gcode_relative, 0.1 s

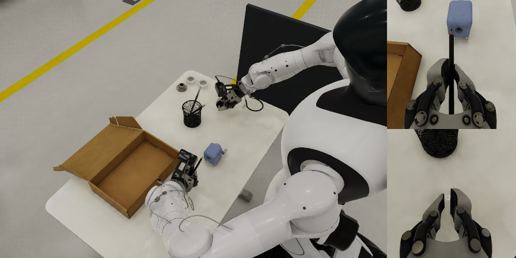R 500 -263 43, 50 50 -71, 70 -72 -2, 10. L 404 118 77, 7 -87 -49, -100 -6 -5, 7. Camera 47 666 1126, 35 -54 -77, -84 -54 0

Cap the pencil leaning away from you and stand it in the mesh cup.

T1 G91 G1 X-5.3 Y10.2 Z9.8 A3.1 B0.9 C-0.1 S0.0
T2 G91 G1 X2.5 Y-6.0 Z4.7 A-1.7 B-1.1 C1.3 S0.0
